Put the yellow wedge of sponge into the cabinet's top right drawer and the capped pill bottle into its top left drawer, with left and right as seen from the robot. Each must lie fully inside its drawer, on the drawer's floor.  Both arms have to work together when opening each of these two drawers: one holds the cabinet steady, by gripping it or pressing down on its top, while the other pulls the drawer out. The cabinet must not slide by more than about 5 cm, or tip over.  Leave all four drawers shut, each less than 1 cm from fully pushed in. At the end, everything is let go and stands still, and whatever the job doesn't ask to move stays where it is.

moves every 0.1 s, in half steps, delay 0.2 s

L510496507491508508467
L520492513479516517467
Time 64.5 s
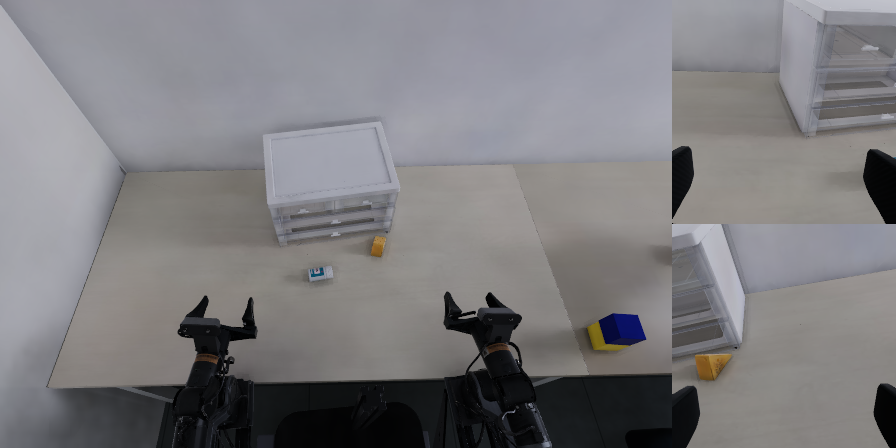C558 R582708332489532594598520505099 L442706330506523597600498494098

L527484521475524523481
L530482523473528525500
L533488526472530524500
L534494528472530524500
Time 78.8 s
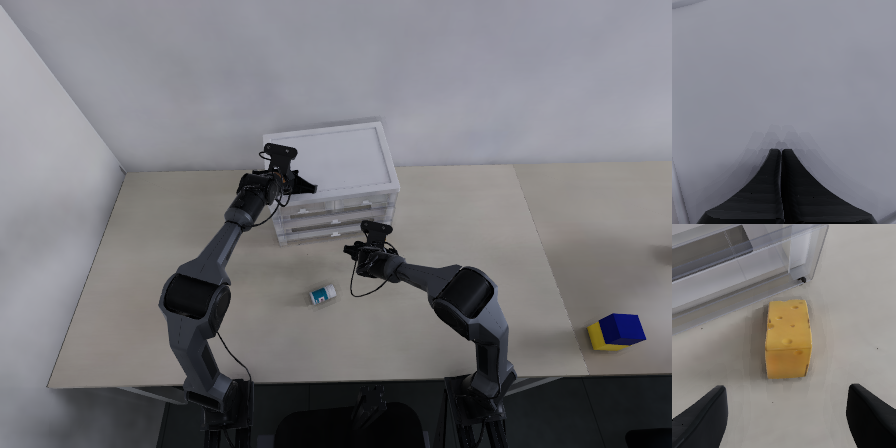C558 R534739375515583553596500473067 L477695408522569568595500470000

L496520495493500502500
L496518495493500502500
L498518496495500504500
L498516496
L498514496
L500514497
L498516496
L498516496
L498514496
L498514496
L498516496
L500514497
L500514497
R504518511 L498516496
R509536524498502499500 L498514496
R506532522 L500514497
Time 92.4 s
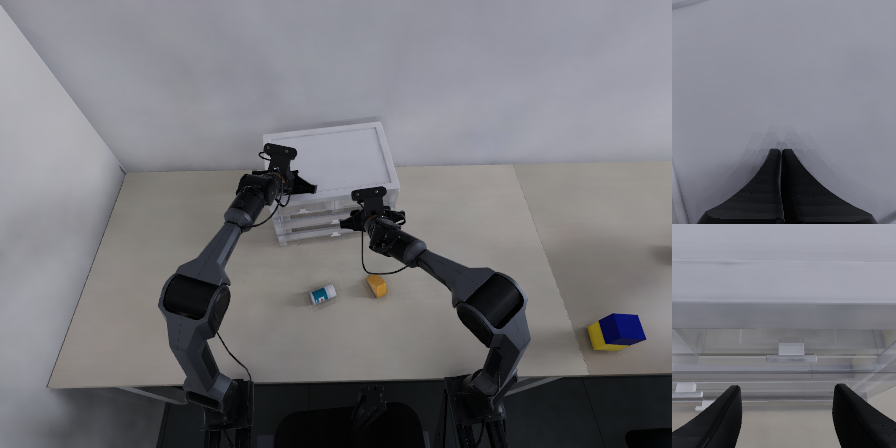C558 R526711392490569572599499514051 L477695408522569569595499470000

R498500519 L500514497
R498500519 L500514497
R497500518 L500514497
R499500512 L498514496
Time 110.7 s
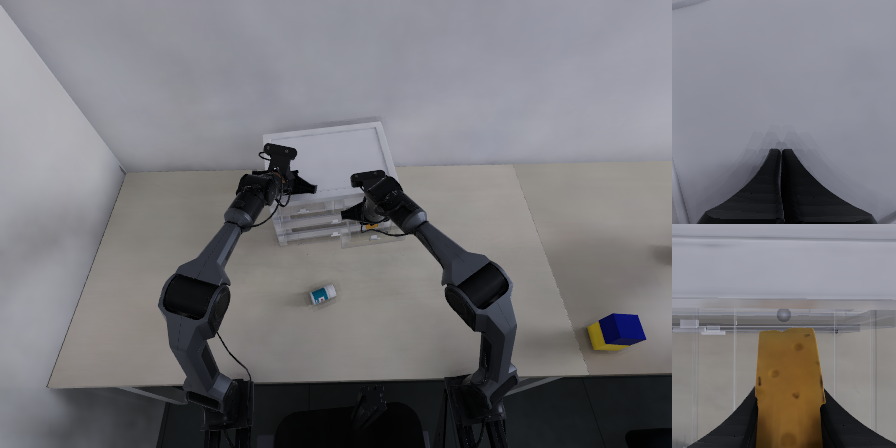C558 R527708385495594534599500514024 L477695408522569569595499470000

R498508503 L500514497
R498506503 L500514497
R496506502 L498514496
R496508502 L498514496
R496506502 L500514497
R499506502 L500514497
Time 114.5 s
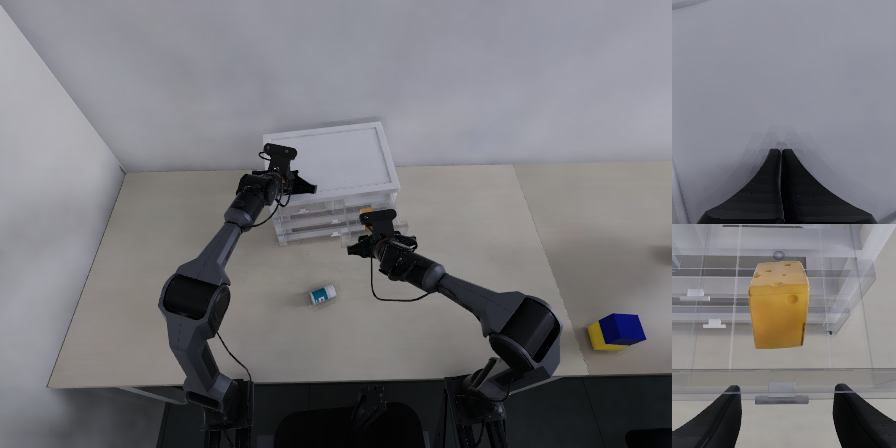C558 R530710372492577563599499514051 L477695408522569569595499470000

R487490560 L498514496
R488490559 L500514497
R488490561 L500514497
R490490543 L500514497
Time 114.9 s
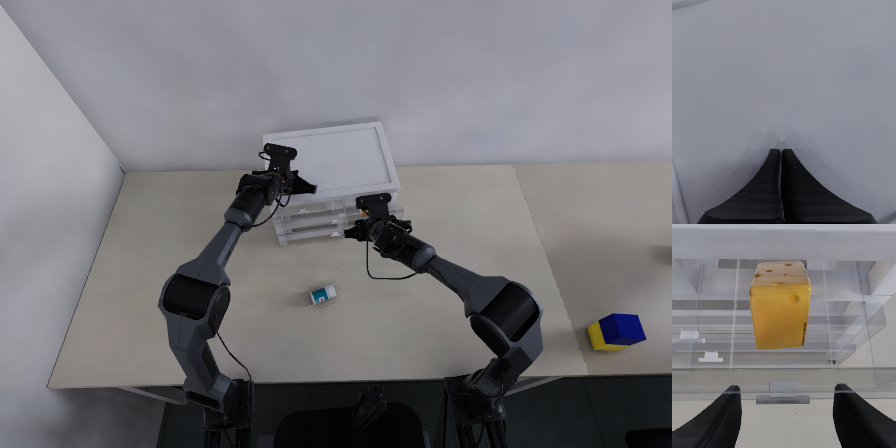C558 R528710383492577563599499514051 L477695408522569569595499470000

R492492537 L500514497
R492492534 L500514497
R493490535 L498514496
R494490531 L498514496
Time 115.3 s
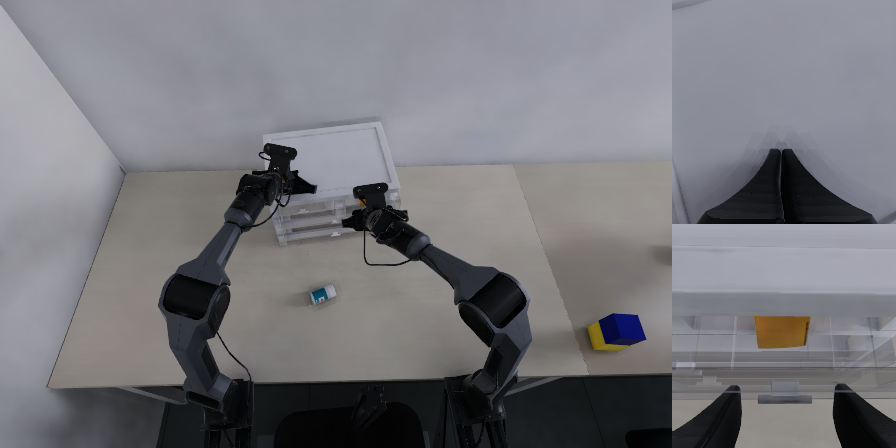C558 R527710390491577563599500515051 L477695408522569569595499470000

R495490526 L500514497
R495490524 L500514497
R496490522 L500514497
R499492522 L500514497
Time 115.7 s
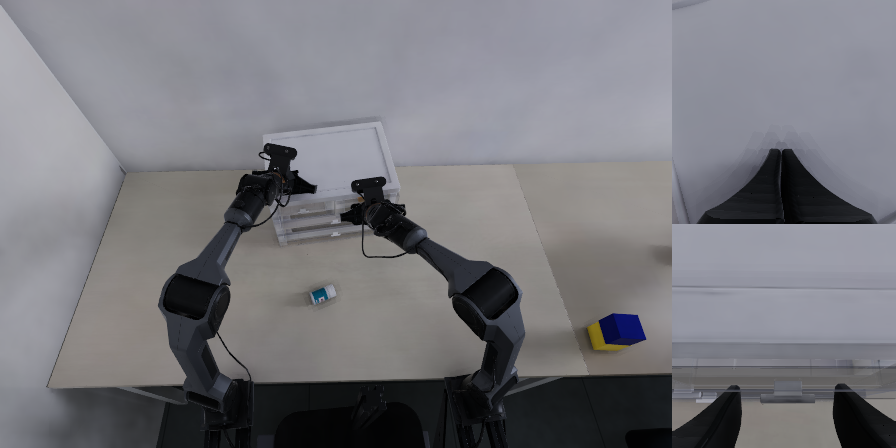C558 R526710394490577563599500515051 L477695408522569569595499470000

R501492518 L500514497
R500492513 L498514496
R501492508 L500514497
R501492506 L500514497
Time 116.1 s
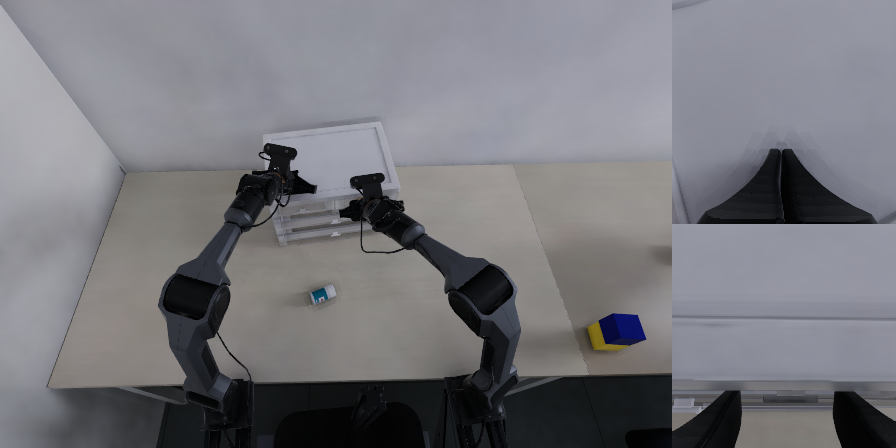C558 R525710397490577563599500515051 L477695408522569569595499470000

R502492504 L498514496
R501492506 L500514497
R502492507 L500514497
R501492506 L500514497
R502492504 L500514497
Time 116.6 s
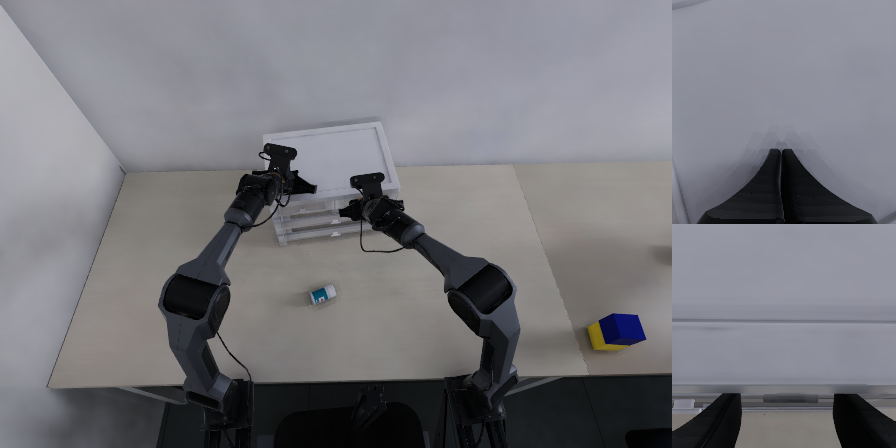C558 R525710397490577563599500515051 L477695408522569569595499470000

R502492504 L500514497
R502492504 L500514497
R502494504 L498514496
R502494504 L498514496
R500494503 L500514497
R500494503 L500514497
R500494503 L500514497
R500496503 L500514497
R500496503 L498514496
R500496503 L500514497
R499496502 L500514497
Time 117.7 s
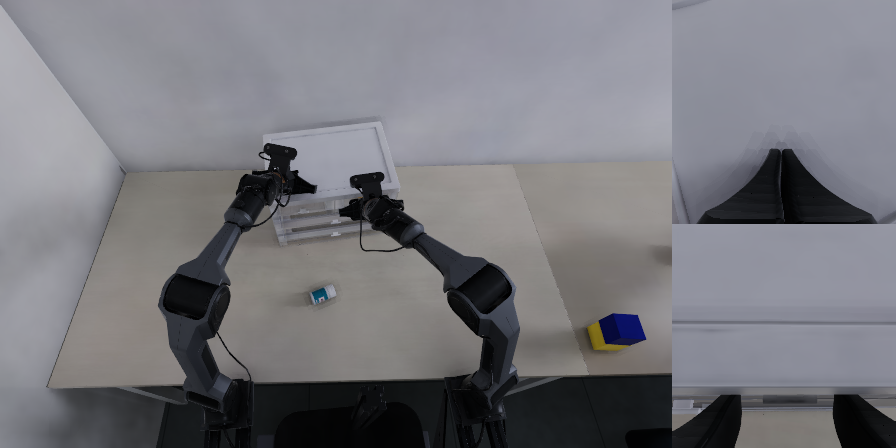C558 R525710397491577563599500515051 L477695408522569569595499470000

L498514496
L500514497
R503492472 L500490490496500502540
R508486443 L499466484496500502540
R508490440 L498464486496500502540
R507480448497494500500 L496456479499496502521
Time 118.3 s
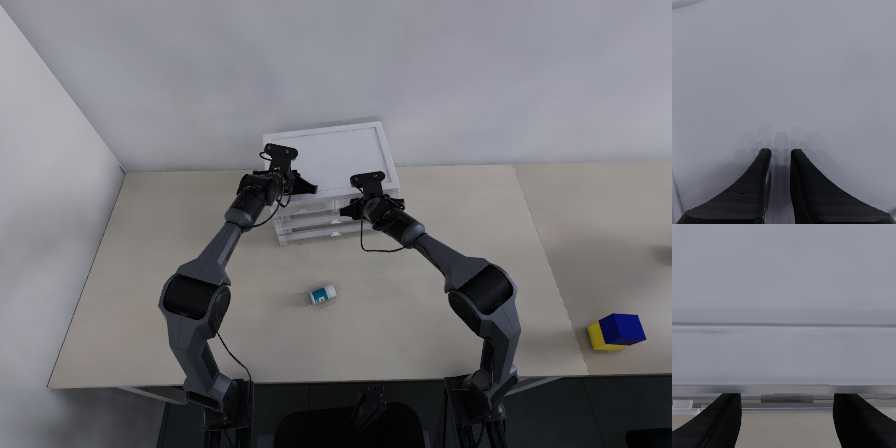C558 R526708397491576564599499515051 L478695408523570568595499469020

R504462458496488499500 L499442474503492500508
R505452464496484499500 L503434470507490498500
R507450485493482500500 L510434457510488497500
R511450506493482500500 L517434448515486497500
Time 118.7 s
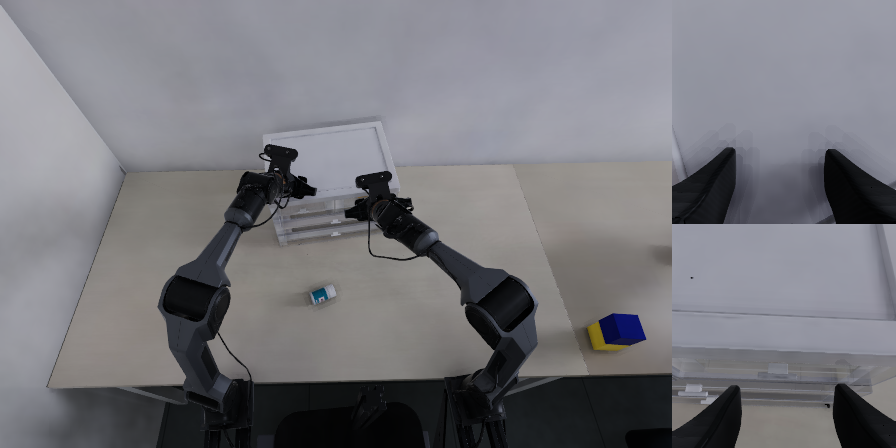C558 R528699392487573567598499520051 L476695404519575564596500472050

R509452517491482498500 L521432446518484496500
R504468534490480500500 L524442445518484496500
R498490549489478501500 L526450447519484495500
R493510558487478500500 L525456448519482495500
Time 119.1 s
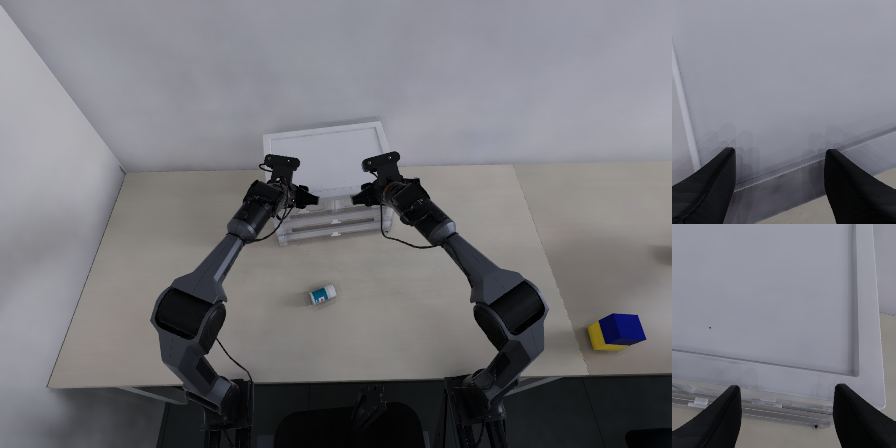C558 R530685396480570568595498530051 L477694395510576564598503480050

R481538558486480502500 L528476453520478493500
R470560555486484502500 L531498453520474490500
R470560532486490502500 L526486472520482487500
R469566517486494502500 L527478491522484484500
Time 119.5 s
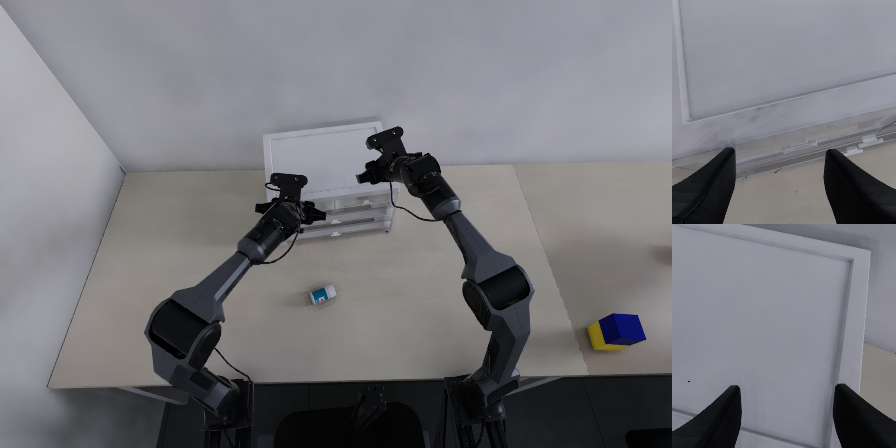C558 R531682409473569567592498540051 L479699385499575566599508492050

R471562508486496502500 L530476500523488483500
R472558507488498503500 L530484503523488483500
R473546502489498504500 L531476506519494485500
R476540495491498506500 L533472513519498485500
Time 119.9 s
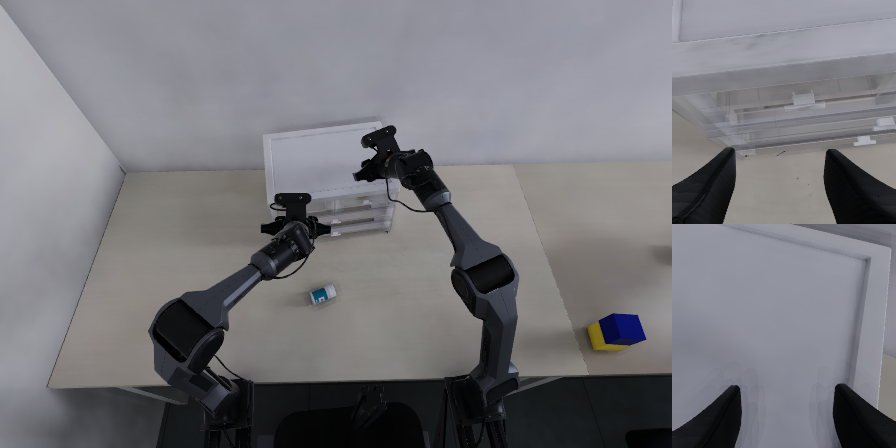C558 R529689415472572564591497542051 L479706380490573567599509505050

R477536490492498507500 L535470514518500483500
R479536489492498507500 L535472514518498483500
R481542485489498504500 L535472514518500483500
R482540484489498504500 L536468515516502482500
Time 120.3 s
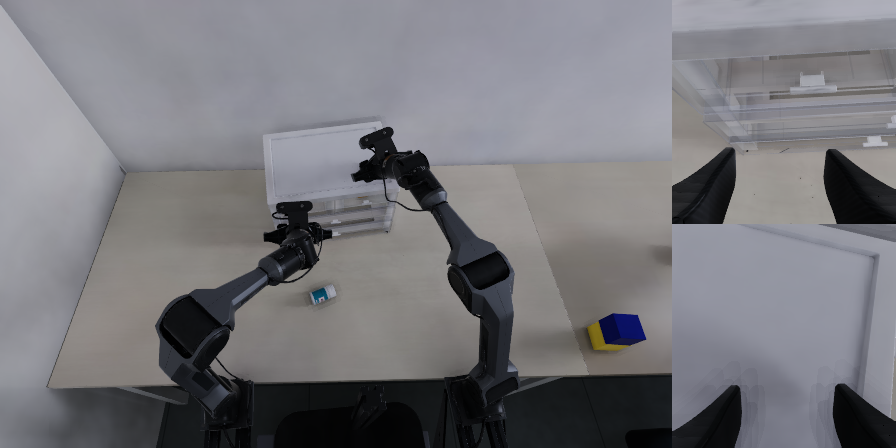C558 R528692417472571564591498542051 L478711379485572568599510511050

R482540484489498504500 L536466515515502484500
R482542484489498504500 L538464516515504484500
R483540482489500504500 L539466515515504484500
R483538482489500504500 L536462515515504484500
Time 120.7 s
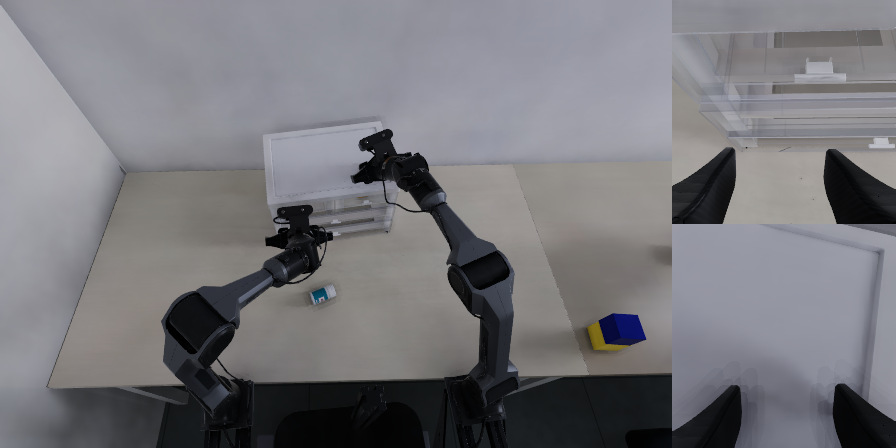C558 R528693417471571564590498543051 L478715379483571568598509515050

R483534482489500504500 L536458515515506484500
R485534481488500503500 L536454515515506484500
R485534481488498503500 L536452515515508484500
R485534481488498503500 L537450514512508484500
